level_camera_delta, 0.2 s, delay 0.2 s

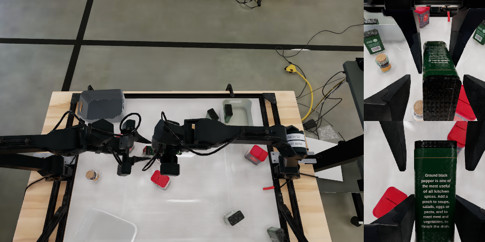R -65 735 196, -57 82 0, -1 0 100, 32. L -106 717 198, 86 51 1, 1 0 -100, 50. Camera 931, 1 92 40, 100 -2 0

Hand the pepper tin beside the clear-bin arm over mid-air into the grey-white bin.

R563511523491531490489 L485517506498498532501
